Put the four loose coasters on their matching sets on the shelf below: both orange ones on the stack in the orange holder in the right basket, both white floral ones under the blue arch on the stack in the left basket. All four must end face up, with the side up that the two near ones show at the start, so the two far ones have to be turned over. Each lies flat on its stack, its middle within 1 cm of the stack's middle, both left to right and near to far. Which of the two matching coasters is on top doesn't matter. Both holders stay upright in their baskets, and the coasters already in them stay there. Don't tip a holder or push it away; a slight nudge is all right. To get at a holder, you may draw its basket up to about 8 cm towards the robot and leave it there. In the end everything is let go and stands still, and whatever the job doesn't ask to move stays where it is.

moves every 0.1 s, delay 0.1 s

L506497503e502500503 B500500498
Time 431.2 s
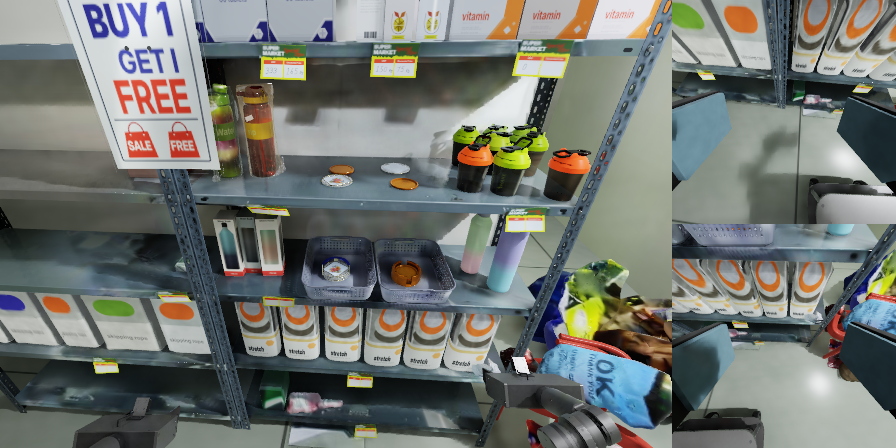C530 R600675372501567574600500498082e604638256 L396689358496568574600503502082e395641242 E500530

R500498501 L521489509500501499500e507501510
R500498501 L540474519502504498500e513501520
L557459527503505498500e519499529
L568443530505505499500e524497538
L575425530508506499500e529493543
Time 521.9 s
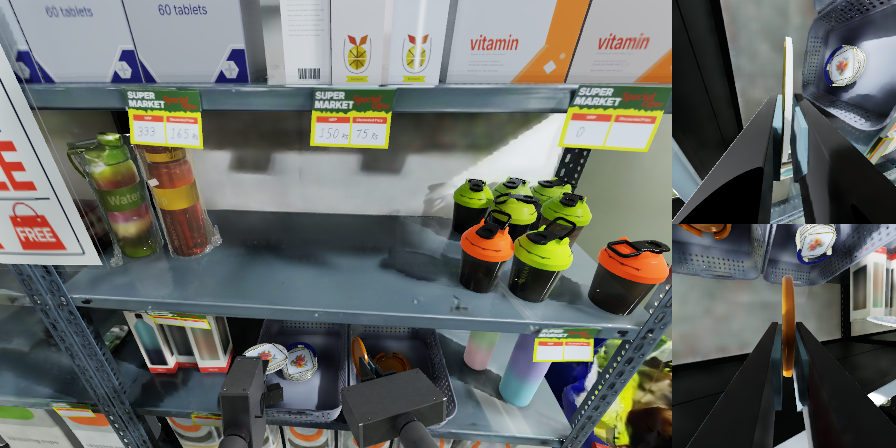C530 R511642352470532590405492471006e593632270 L460642352501530596499596470005e417642241 E500530

R509508508493503510500 L502507509496500501500
R505505505496501506500 L502504506
R506505504496503505500 L502504505498500500500
R508508506494505507500 L502507507497500500500
R508508507494505508500 L502508508497500500500e497498516
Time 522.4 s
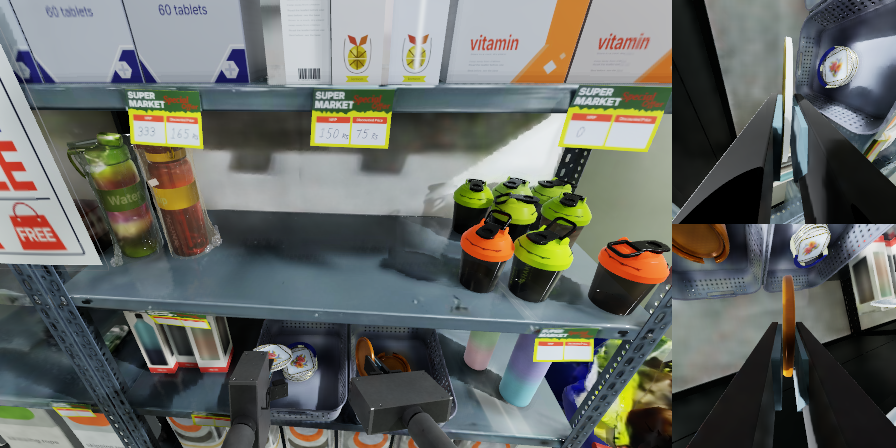C530 R515646355470536588406476478006e595632269 L462645356502535594498594465005e417641247 E500530

R505505505496503506500 L502505505e495499515
R505505505496503505500 L501504506498500500500
R508507507495505507500 L502508507496500500500
R508508507494506508500e495504492 L503507508496500500500
R505506504496504505500e495503493 L502504506e498497514
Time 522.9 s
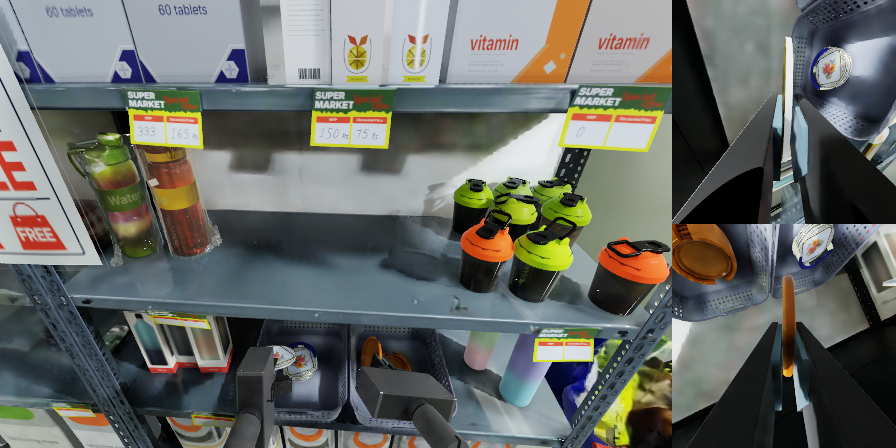C530 R519649359472541587408461489006e595633268 L463649359502541591499591459005e417640253 E500530

R505506504496504506500 L502504506497500500500e496497516
R507507507495506508500 L502507508496500501500
R508508508494506508500 L502506509497500500500
R505505505496503505500 L502504506
R505505505497504505500 L502505506498500500500
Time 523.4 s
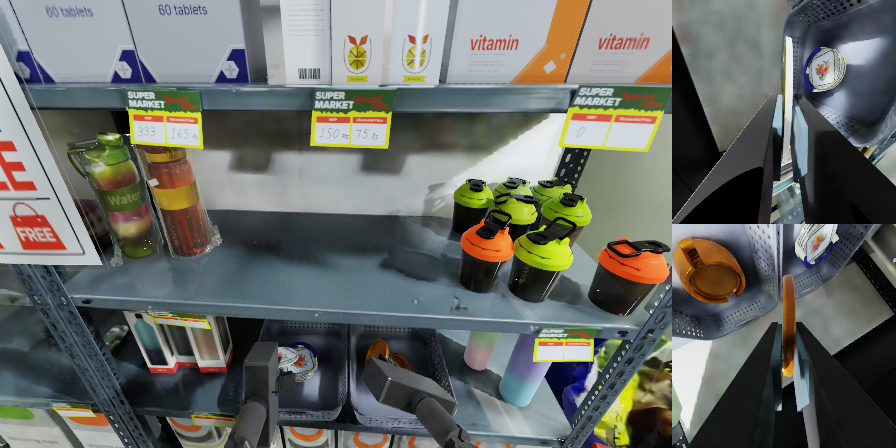C530 R523654362474545585413450501006e593634266 L464653363501546589499589454005e418639259 E500530

R506508507495506507500 L502507508496500501500e498495518
R507508507494506508500 L502507508496500500500e496494520
R505504505496503505500 L502503506
R505505505496504505500 L502504506498500500500
R507508507495506508500 L502507508496499500500
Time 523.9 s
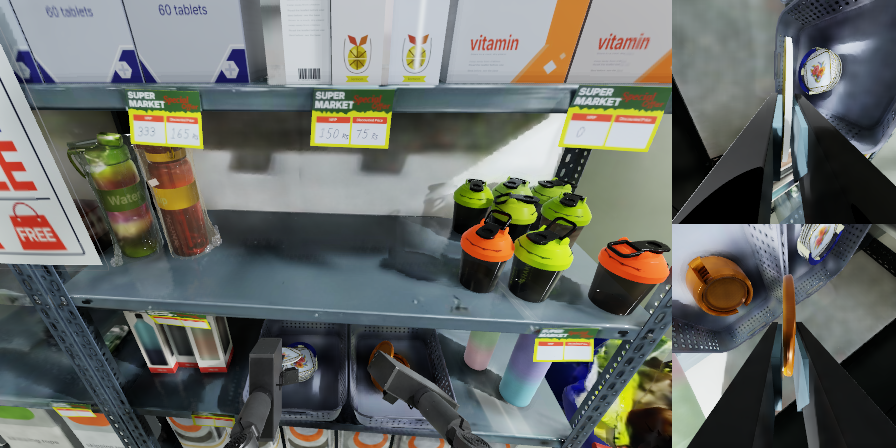C530 R526657365476550583421441513006e592634266 L465657366501551586499586449005e418637265 E500530

R507508508494506508500 L502507509496500500500
R505505505496504505500 L501504506e496495515
R505505505497503505500 L501505506497500500500e495494516
R507508507495505508500 L502507509496500501500
R507508508494506508500 L503506509497500501500
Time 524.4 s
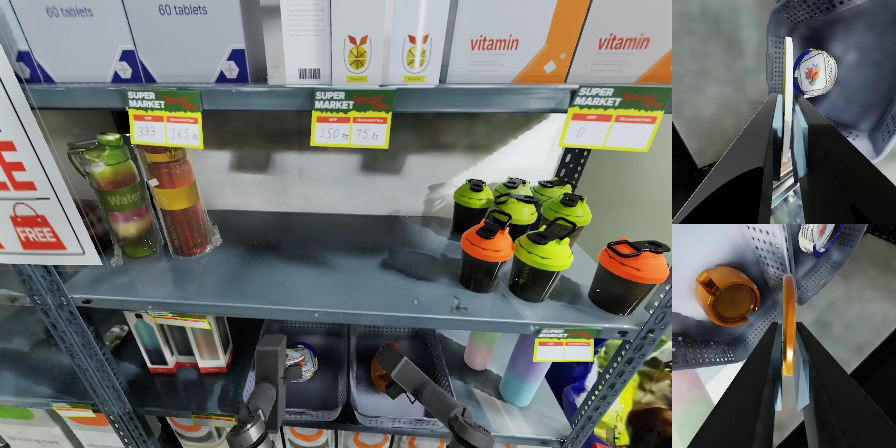C530 R529661368477554581431433525006e591634267 L467661370501557582498582443005e418634271 E500530

R504505505496504505500 L502504506
R505505505496504505500 L501504506497500500500
R507507507495505507500 L502507507496499500500e498492516
R507507508495506508500 L503507509497499500500e498491518
R505505505496504505500 L502503507
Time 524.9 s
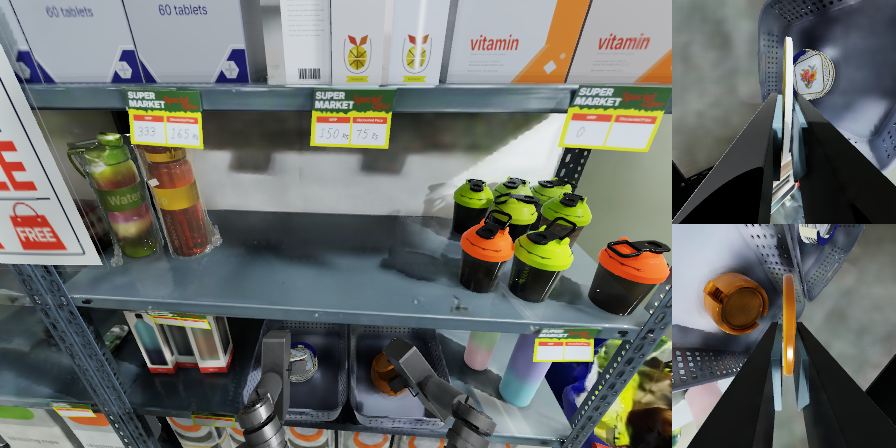C530 R533665371477559578443427538006e591633268 L468664374500562578499578438005e420631277 E500530

R504504505496503505500 L501503505498500500500
R505506506496504506500 L501505506496500500500
R506506506496505506500 L501505507497500500500
R505506505496504506500 L501504507498500500500
R503503504497503504500 L501503504e496494511
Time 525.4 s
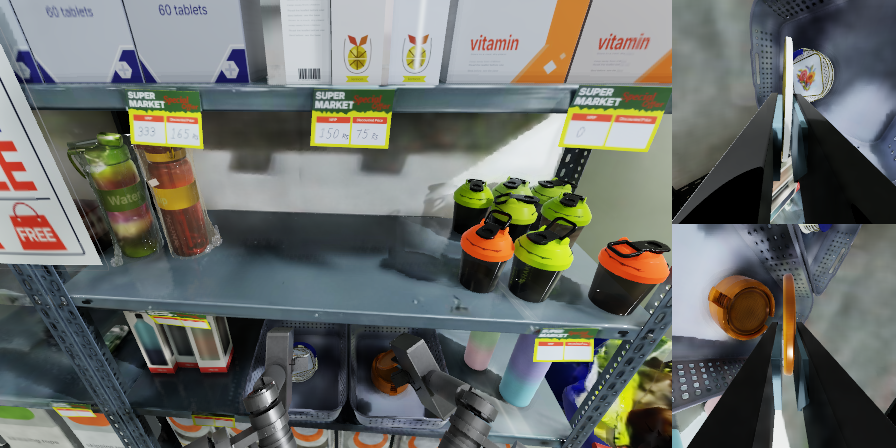C530 R535669374476562575454425548006e590633269 L469667377500566575498575434005e421628281 E500530

R503503504497503503500 L501502504498500500500e496493511
R503503504498503504500 L501503505
R504503504498503504500 L501503505499500500500
R503504503497502503500 L501503504498500500500
R503503503498502503500 L500502504
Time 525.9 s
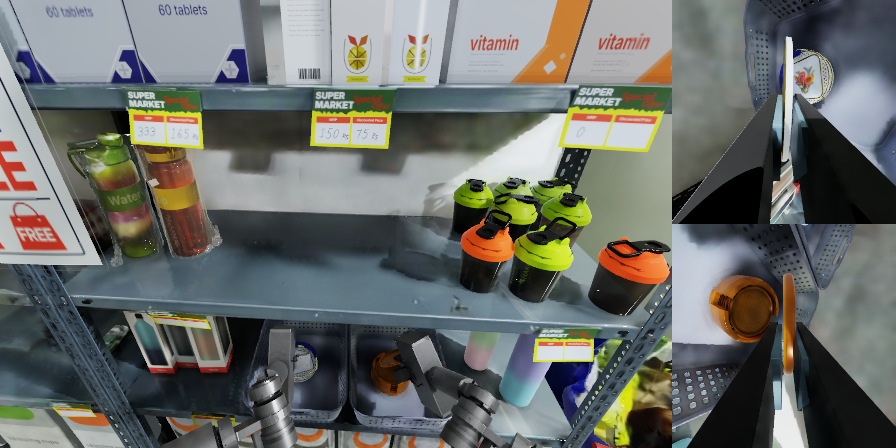C530 R537671376476564573462425554006e590632271 L469670379500568573498573432005e421625285 E500530

R503502503498502503500 L500502503499500500500
R502502503498502503500 L500502503
R502502503498502502500 L500501503499500500500e498494508
R501501501e505497504 L500501501e498495507
R501500501500501502500e506498504 L500500502
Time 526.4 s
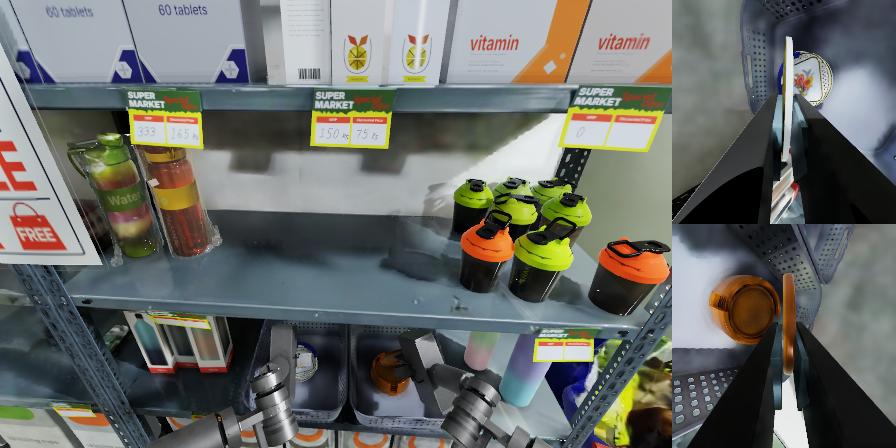C530 R538672377475566571468425558006e590631272 L470671380501570571499571430005e421623287 E500530

R503502502499501502500 L500502502499500500500
R502502502 L500501502
R502501502499501501500 L500500503
R502502501499502502500 L500501502499500501500
R501501502499502502500 L500501502
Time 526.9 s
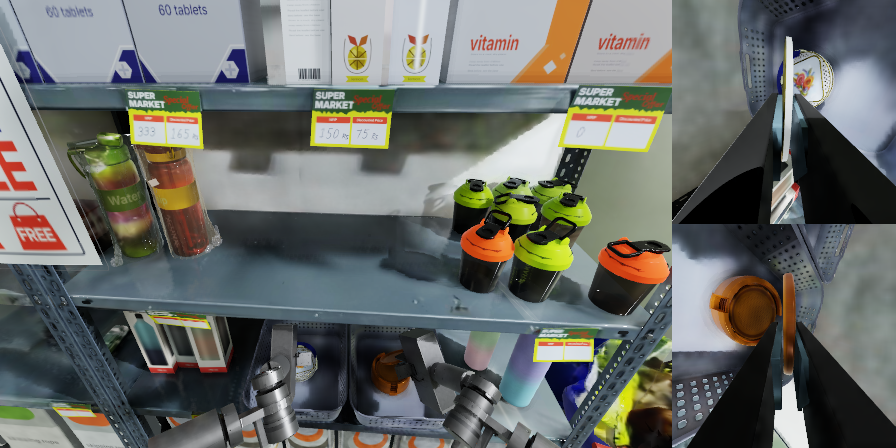C530 R539673378475566571471425560006e591631273 L470672381501571570498570429005e421622289 E500530

R501501502 L501501502
R501501501499501502500 L500501502499500500500
R501502501498501502500 L500501502
R502502502499501501500 L500501502
R502501502499501502500 L500501502499500500500
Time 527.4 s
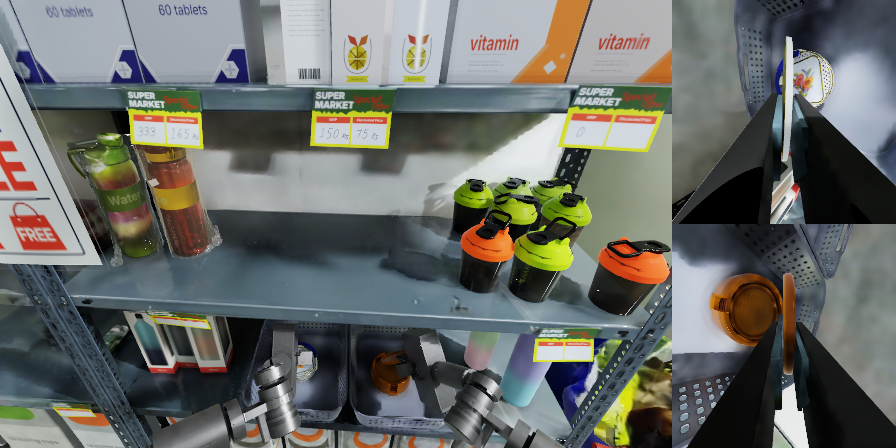C530 R540674379474567570475426562006e591630274 L470673382500572569498569428005e422621290 E500530

hold
hold
hold
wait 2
R499504503 L501504502499499500500
R499507505499501500500 L501508504498500500500
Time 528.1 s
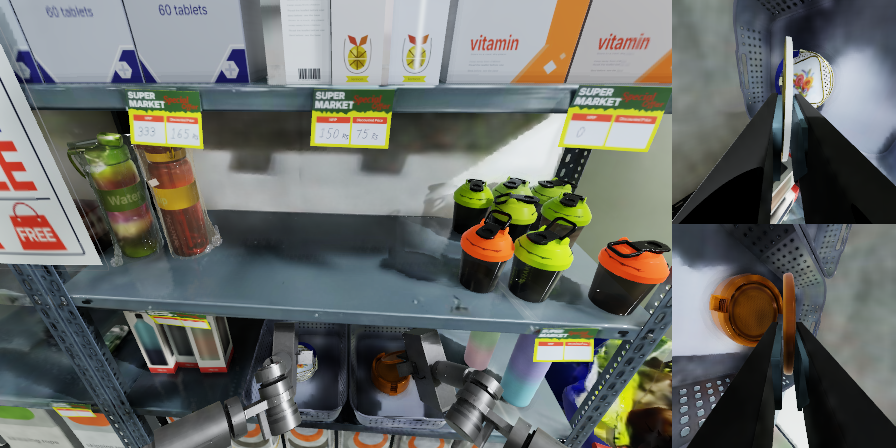C530 R540675379474567569477426563006e591630274 L470673383500573569498569427005e423620290 E500530

R499508504 L501507504498500500500
R498506504 L501506503
R499506503 L502505503498500500500
R498505503499500499500 L501505503e501492508
R498504502 L501504503
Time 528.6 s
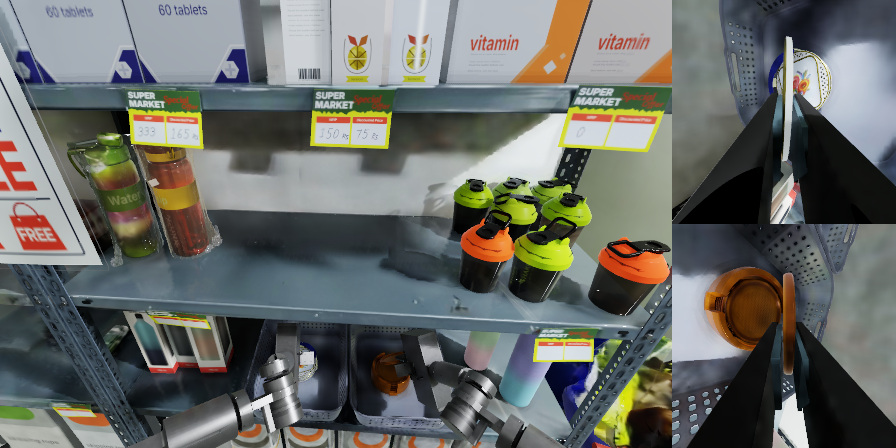C530 R540679382475568569477427564006e589629276 L471677385500575566498566425005e425617292 E500530

R499504502 L501503503499500500500
R499504502 L501503502
R499503502e502496505 L500503502
R499503502e503496506 L500503501499500500500
R500503502 L501502501
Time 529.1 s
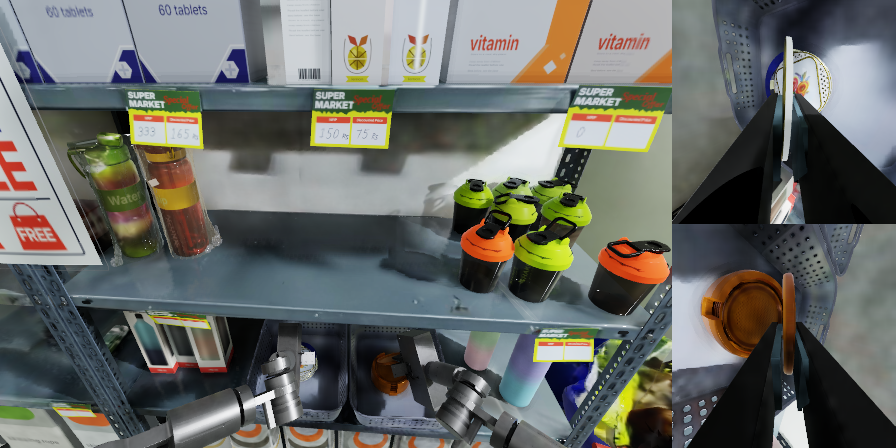C530 R538681383475568568477427564006e588628278 L471679386500576565498565424005e426614295 E500530

R500502502499500500500 L501502502
R500502502 L500502502
R500501502 L500502501499500500500
R499502501 L501502501
R499502501 L501502502
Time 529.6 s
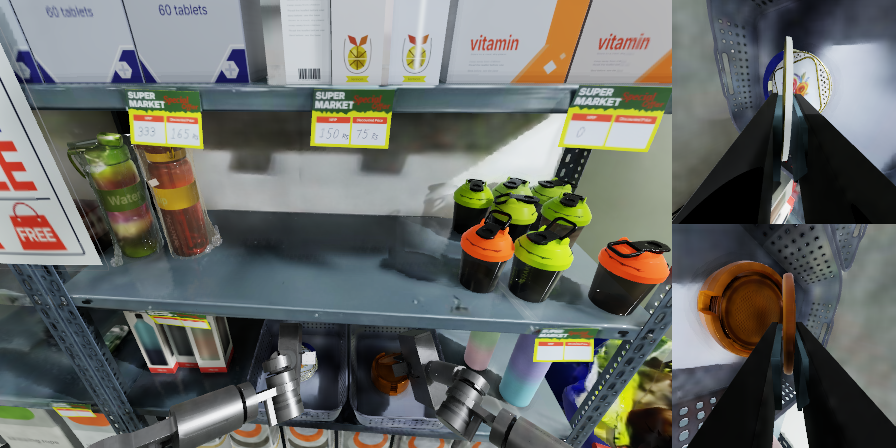C530 R539682384475569568477428565006e588627279 L472681387500577564498564423005e428613295 E500530

R499502501 L500502501499500500500
R500502501 L500502501
R500502501 L500501502
R499502502 L500502501
R499502502e501496506 L500502501499500500500
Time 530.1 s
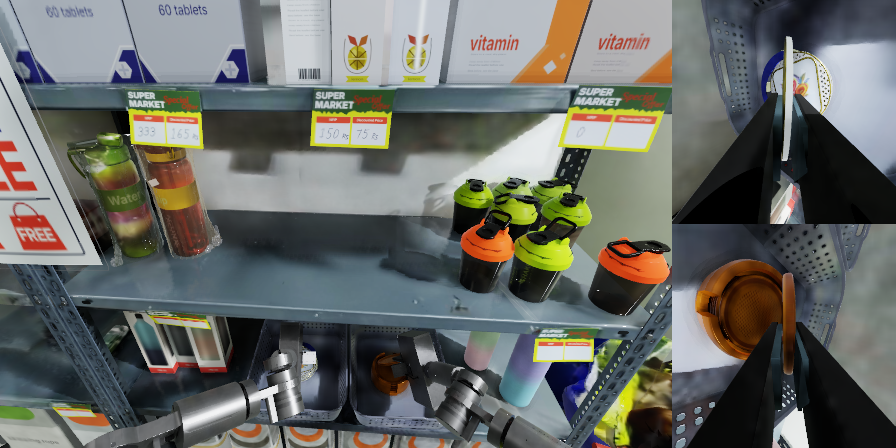C530 R539684384475569568477428565006e588627280 L472682387500578563498563422005e429611296 E500530

R499501501499500500500e502496506 L501502501
hold
hold
hold
hold
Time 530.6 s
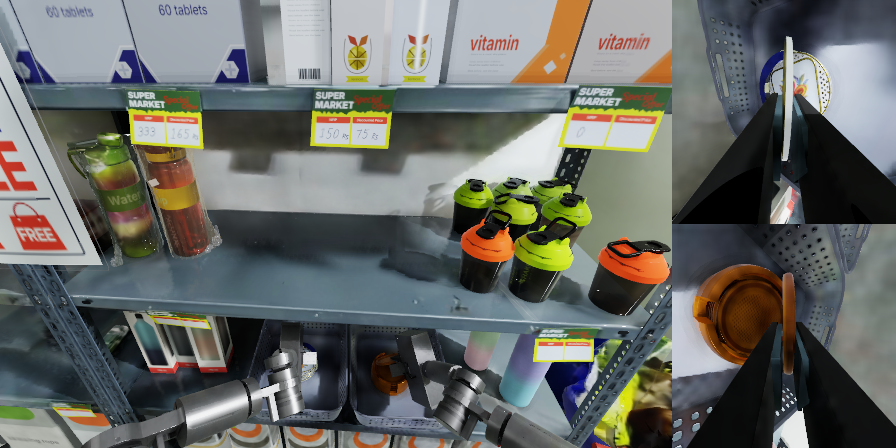C530 R538684385474569567477428565006e588626281 L472683387500578562498562422005e430610297 E500530

R500500500500500500523 L500499500500500500523
R500500500500500500523 L500499500500500500523
R500500500500500500511 L500500500500500500511
hold
hold
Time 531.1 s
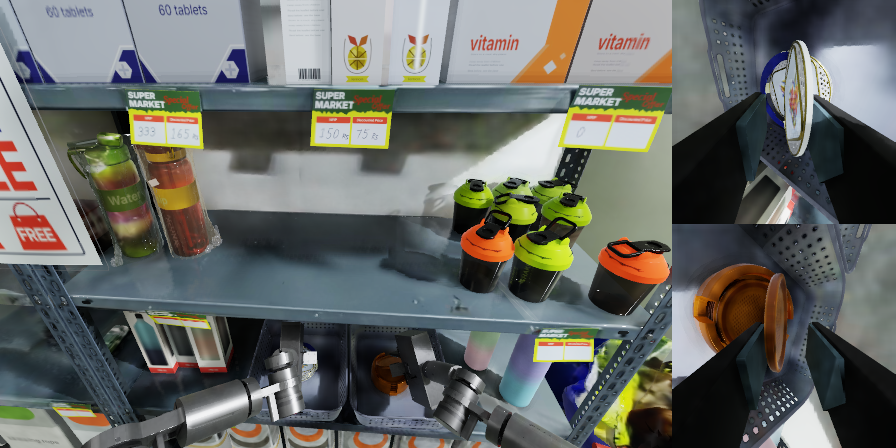C530 R538684385474569567477428566029e588626281 L472682388500578562498562422027e430610297 E500530

hold
R499501501500500500510 L500502499499500500517
R499501503500500500510 L500504498498500500517
R499501503500500500515 L500504498498500500522
R499500503500500500511 L500504499498500500516
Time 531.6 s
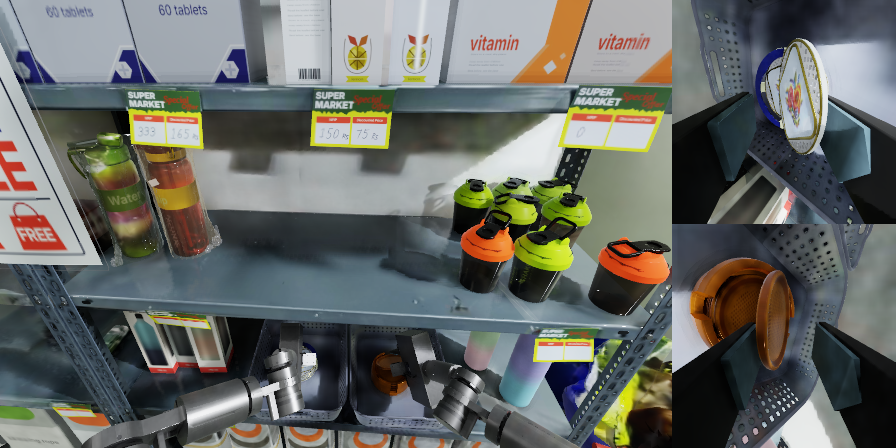C530 R538684385475570567477428566042e587625282 L472684387500580560499560420049e430609297 E500530

R499501503500500500514 L499503499498500500522
R498501504500500500511 L499502499498500500517
R498501503500500500514 L500499497499500500510
R498500503500500500510 L500495495500500501505
R499500503500500500514 L502496494500497497500
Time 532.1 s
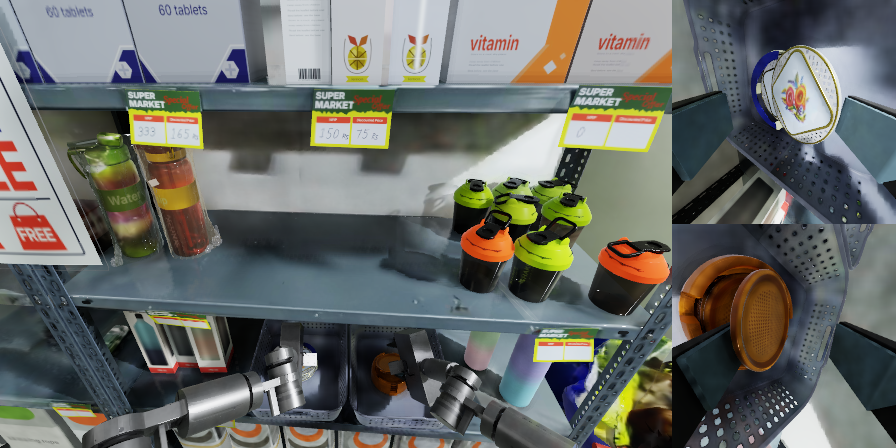C530 R538685387475570567477428566069e586624283 L472684386500581558499558419080e430608298 E500530

R499500503500500500510 L501497494499494495500
R499501502500500500505 L499499494499490492494
Re504496504 L500500496500486489494
Re506497504 L499503495500485489492
L500503495499486490494
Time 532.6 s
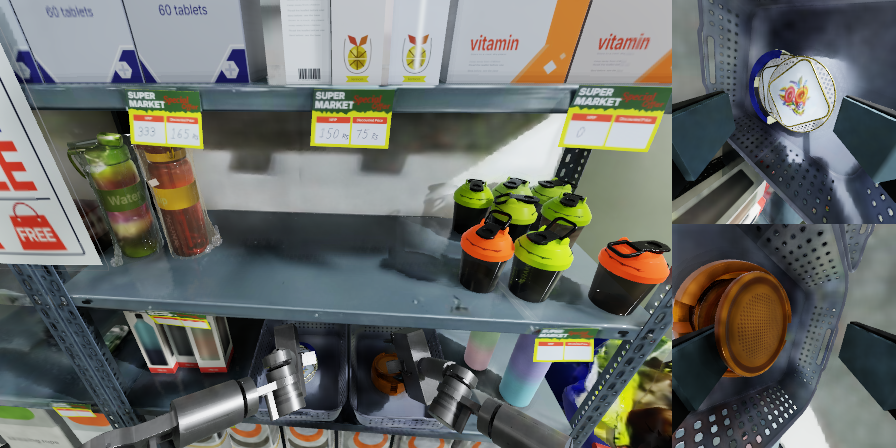C530 R537686388475570567477428566082e585623284 L472683383501582558521556420075e428612296 E500530

R501498499 L500503495499487490493
R501497498 L500502496500487490495
R502496496501500500500 L500503496500486489493
R502495495502500500500 L500503495499486489494
R502495494502500501500 L500503495499486489493e493504499
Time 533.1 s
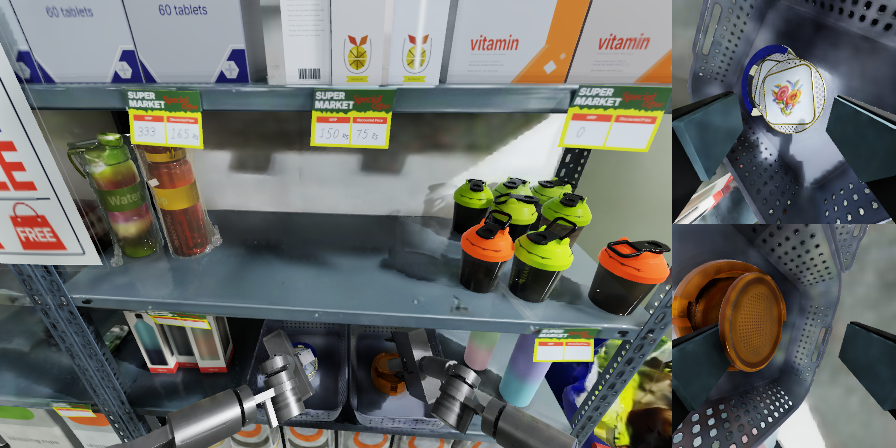C530 R537683387475569568476427564082e587623284 L472684381503582557552548429063e427616293 E500530

R502495494 L499502496500486489494e491504500
R502495494501500501500 L498502496500487490493
R501495494502500501500 L499503495499486490494
R501498496 L500502497500492494500
R501498496 L500502498500493494495
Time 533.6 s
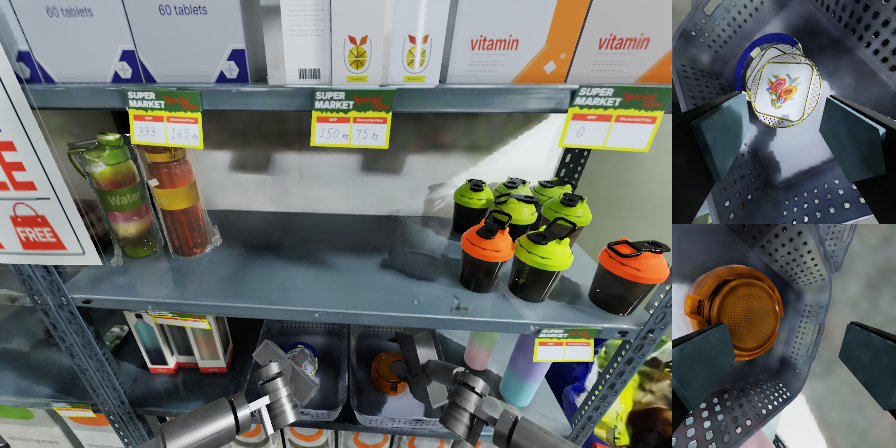C530 R538680385474566570478425562082e591626280 L471685379504582557576534446053e425618291 E500530

R501497495501500500500 L500502497499490492495e494502501
R501498496 L500501497499492494500e494500502
R501498496501500501500 L499501498500492495494
R501497496 L500501498500491493495
R501498496 L500501497500493494500
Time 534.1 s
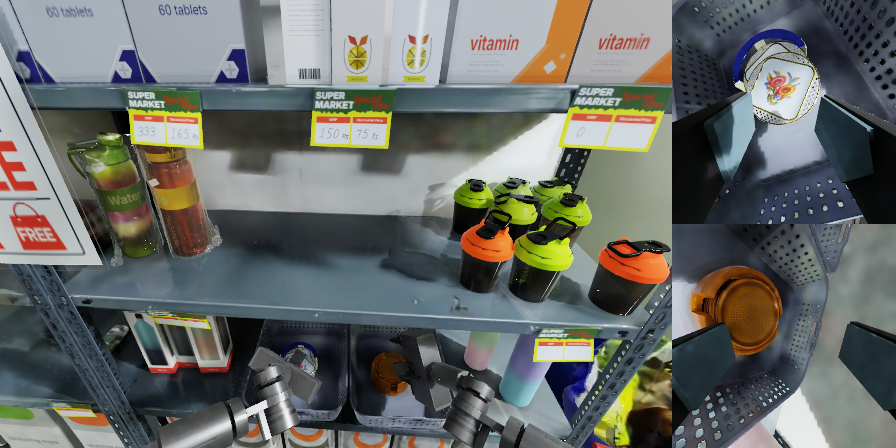C530 R539678383473564572478424561082e593628278 L472686378505581558588524459045e424620291 E500530

R500498497 L500502498500494496500
R500498497501499500500 L500502498500494496494e495500502
R500498497 L500500498500495495494e493500503
R500500497 L499500499500496496500
R500499497500500501500 L499501498500495497500
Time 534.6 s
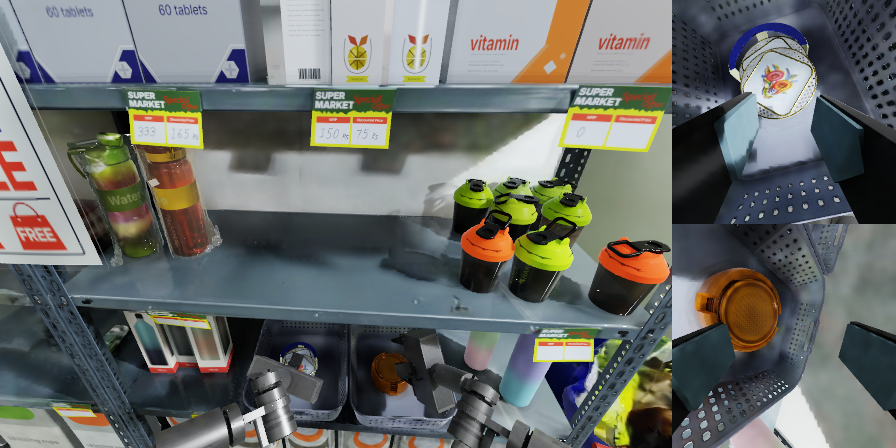C530 R539677382473564572478423560082e595628277 L472687376507581558594515469040e422621290 E500530

R500499497 L500501499500495497500
R500500498 L500501499500496497500
R500499498501500500500 L500500499500496497495
R500498497 L500501498499496497495
R499499497 L500501498499496496500e496500502
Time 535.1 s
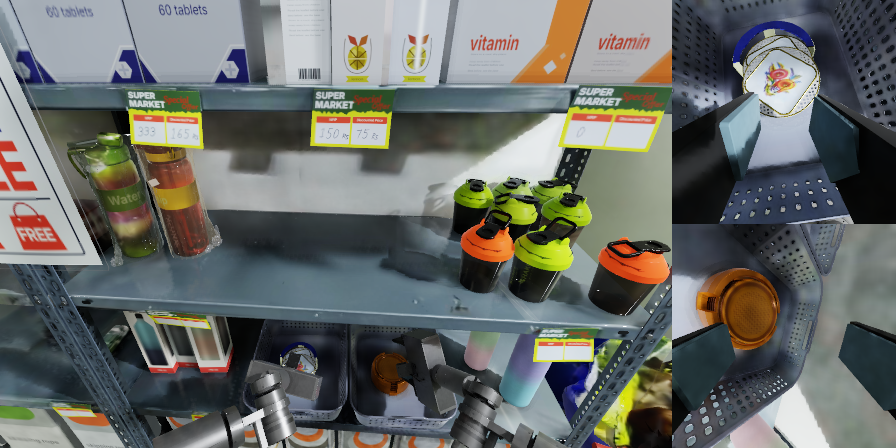C530 R540676381473563573479422559082e596629275 L471687376506581559597509477036e422622288 E500530

R499499498 L500500499500495496500e495500502
R500499497 L499500499501495497500
R500499497501500501500 L500501498500496497500
R500500498 L500501499499497498500
R499501498 L500500500500498498500
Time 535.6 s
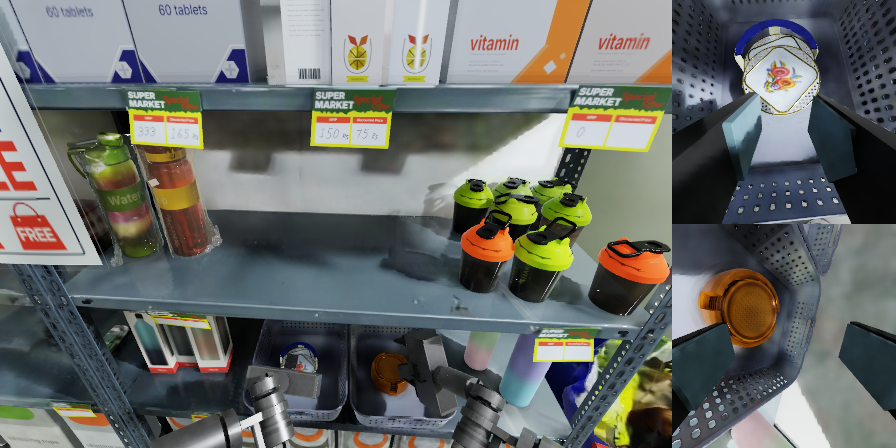C530 R540675380473562574479421558082e596630274 L471687375507580559599503485035e421623288 E500530

R499499498 L500500499500498498500
R499500498
hold
hold
hold
hold
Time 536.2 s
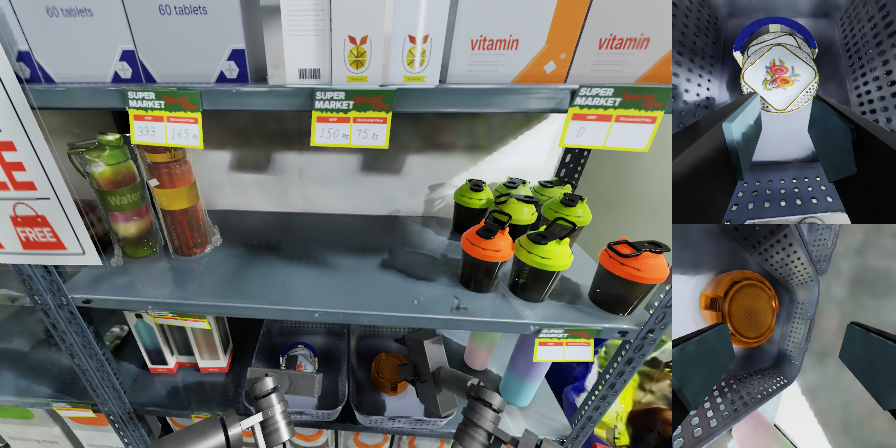C530 R540675380473561574480421558082e597630274 L472687375507581559599501487035e422623288 E500530

hold
L499505503
L498510506
L497512507
L498511507
L497511507500499500500
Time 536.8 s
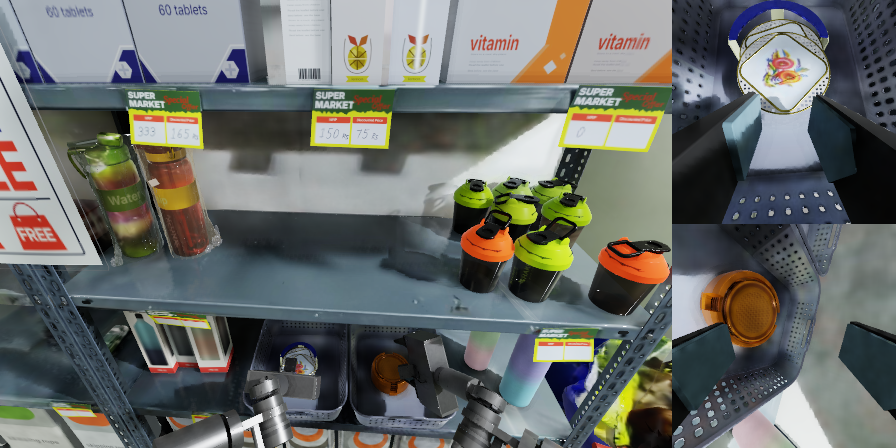C530 R540675380473562574480421558082e597630274 L471693377507581558599500487035e423621289 E500530

L498511507
L499506504
L499501507
L500500512
L500499514
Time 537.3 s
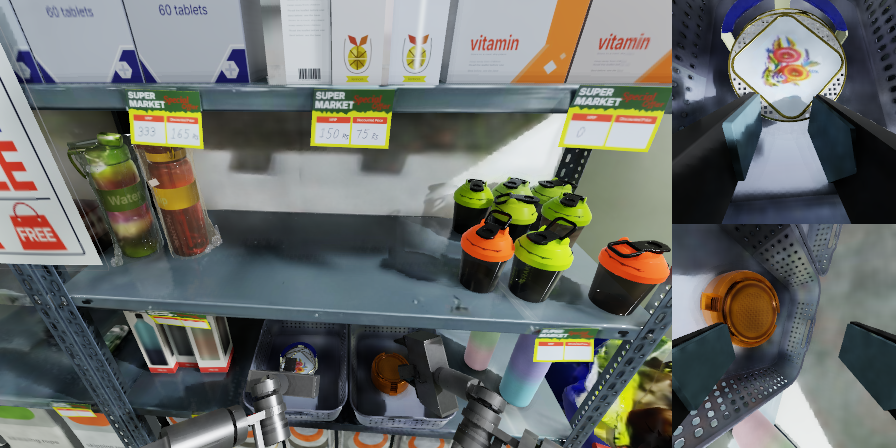C530 R540675380473562574480421558082e597630274 L470696380507581558599500488035e426617292 E500530

L500498514500499500500
L501497514501498500500
L501497509
Re503507502 L497496506e495514498
Re502507502 Le492519494
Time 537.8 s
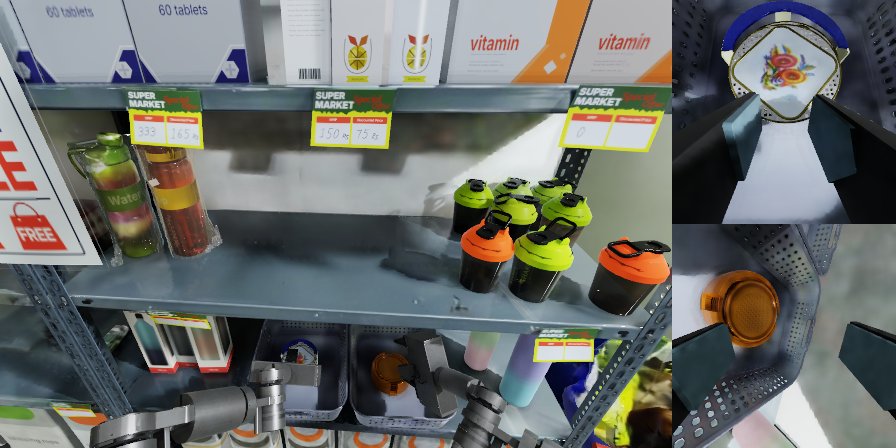C530 R540675379473562574480421558082e597630274 L471695386506580559599501489035e432606299 E500530

L501502500
L500500498
R500498500 L500499498
R500498500 L499493496501500501510
L498490492502500501510
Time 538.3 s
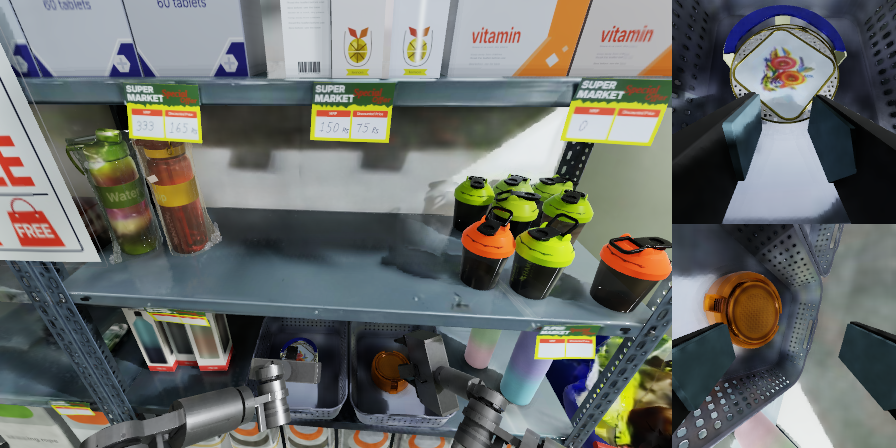C530 R542675381471562573479421558082e601631277 L473694386505580559600500492038e433612296 E500530

L498490491503500500500
L497490493
L496489493503499500537
L496487494504498500537
L497487494504498500521
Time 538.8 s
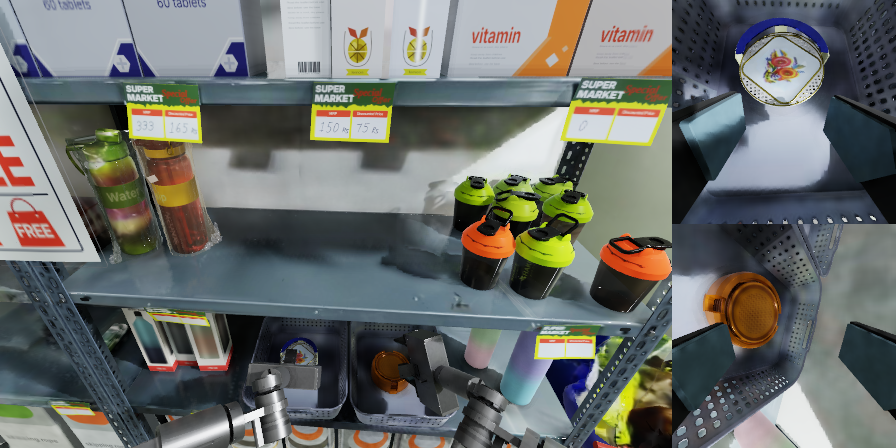C530 R542675381471562573479421558082e601631277 L473690380505578562600500493069e426621291 E500530

L496487494504499500500
L495486494504499500500
L494486495505498500500
L494486495505498500500e498512485
L494487495504498501500e500512485
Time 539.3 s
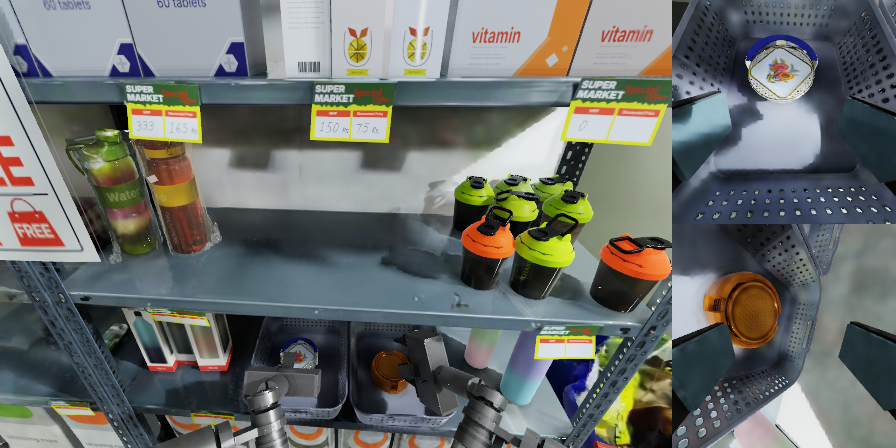C530 R542675381471562573479421558082e601631277 L473684376504573568600500494081e422626286 E500530

L494492498
L494495502
L493496504
L493496504
L493495504
L493495504
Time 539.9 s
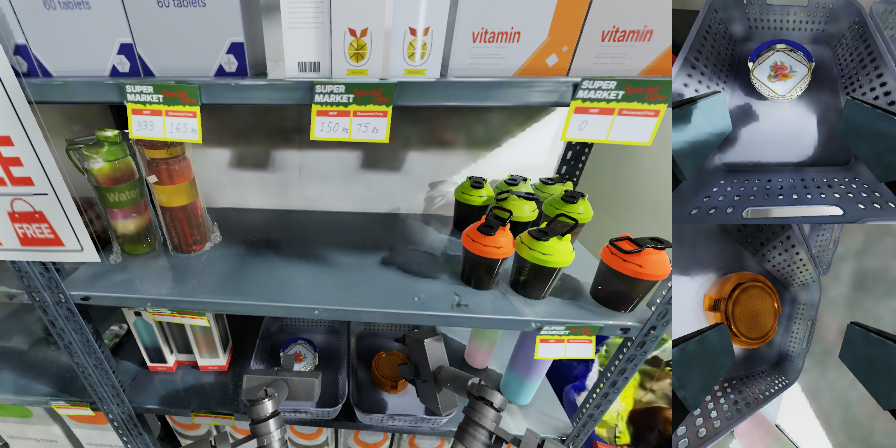C530 R542675381471562573479421558082e601631277 L473682374504572569600500495081e422629283 E500530

L496498502
L498499501
L498499501
hold
hold
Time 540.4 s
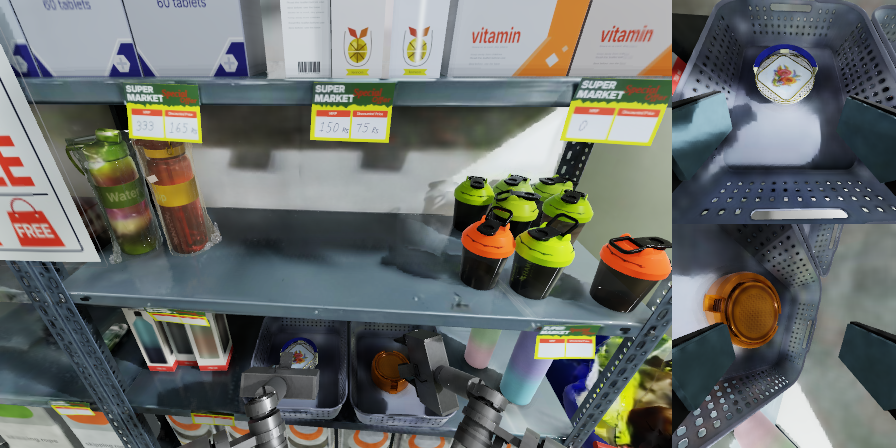C530 R542675381471562573479421558082e601631277 L472681375503571570600501496081e422629283 E500530

hold
L501502506501501500500
L501503512503501499500
L500504513504501500500
L501503513504501500500
L501503513503501500500
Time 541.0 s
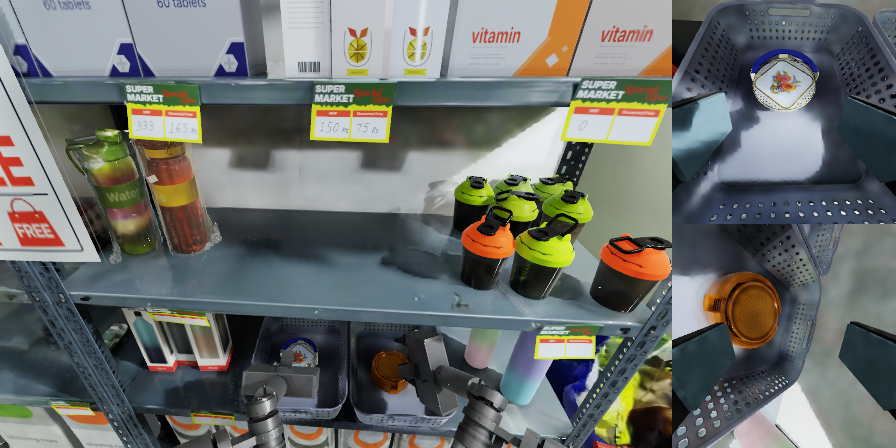C530 R542675381471562573479421558082e601631277 L472683379504569573600500494081e422628284 E500530

L501503514503501500500
L500503514504501500500
L500504513504501500500
L500502508
L500502508502501500500
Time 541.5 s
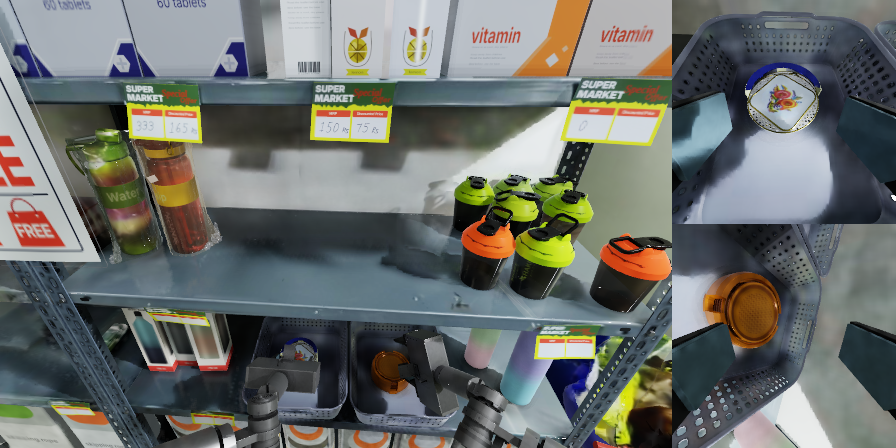C530 R542675381471562573479421558082e601631277 L473685386506564577600501492081e424625287 E500530

L501503512503501499500
L500503513503501500500
L500503514503501500500
L500502514504501500500
L500502512503500500500
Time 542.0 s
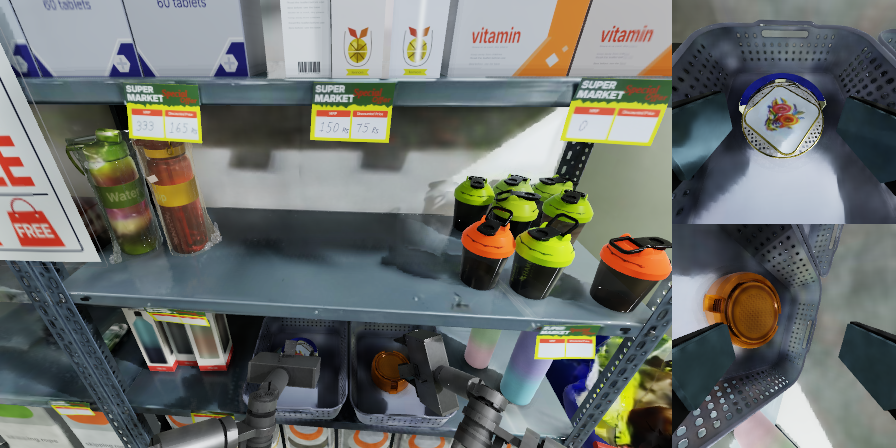C530 R542675381471562573479421558082e601631277 L473687392508559580600500490081e427620291 E500530

L500503511503501500500
L500502510
L500501509502500500500
L501499508
L500500507502501502500
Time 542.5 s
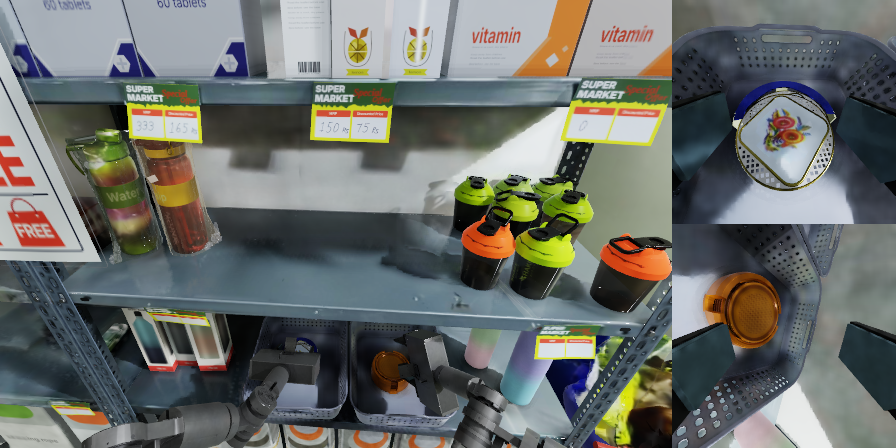C530 R542675380471562573479421558082e602632277 L473688397509556583599500489081e434611297 E500530

L500502507
L499502506502501500500
L500501506
R500497500 L499503505
R500497500 L500502504
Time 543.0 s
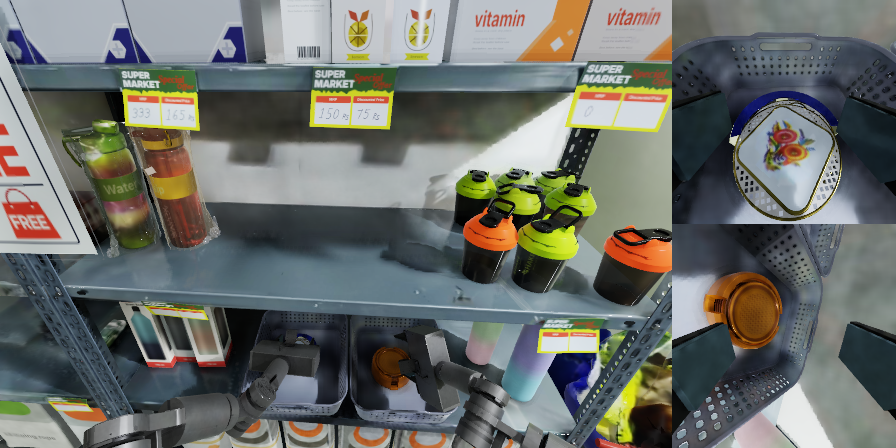C530 R547669381471562573478421558082e607628278 L477682400510553584599501488081e439606298 E500530

R500498500 L500501504501500500500
R500497500 L500500504
R500498500 L500502503501500500500
R500497499 L500501504e497508500
L500502503e496508500
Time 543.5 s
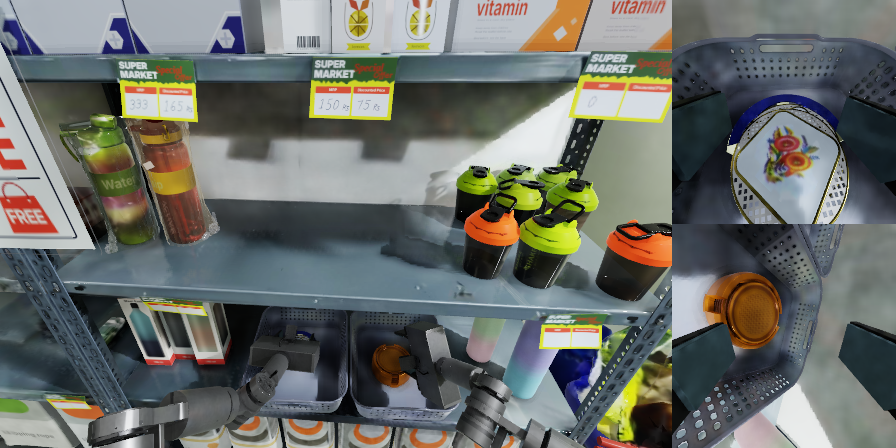C530 R548666380471562573479421558082e608627277 L479679402510552584599501487081e440603299 E500530

L499501502501500499500
R500498500 L500501503
R500498500 L500502503
L500501503
L500500503501500500500e497507500
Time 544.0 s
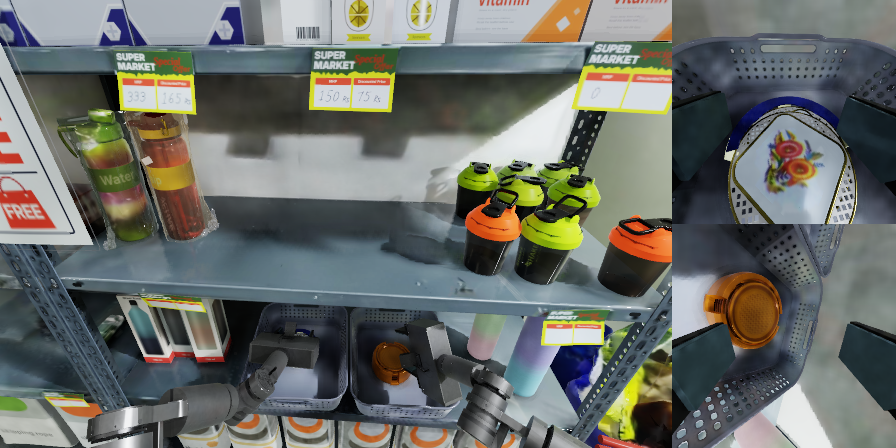C530 R541661381472562573479421558082e601625279 L472675405511552585599500487081e433601302 E500530

L500501503e496509500
L501502502
L500501503
R500498500 L499500502e500502500
hold
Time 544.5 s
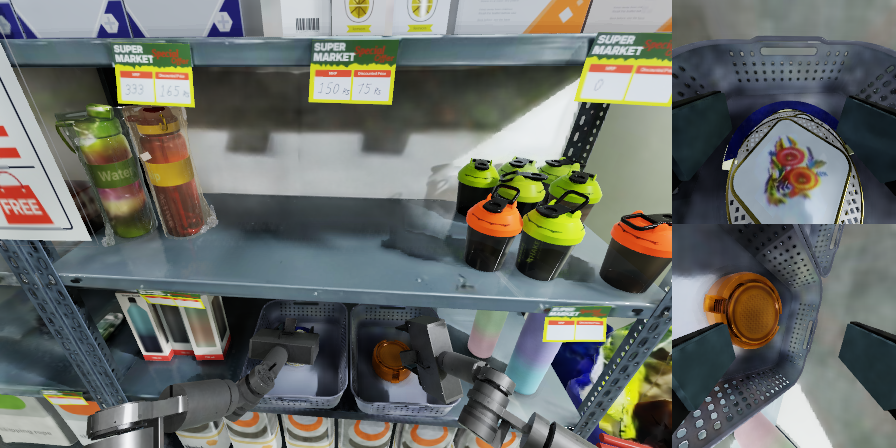C530 R542660382471562573478421558082e603626281 L473674407510551586599501487081e435601302 E500530

R500498500
hold
hold
hold
hold
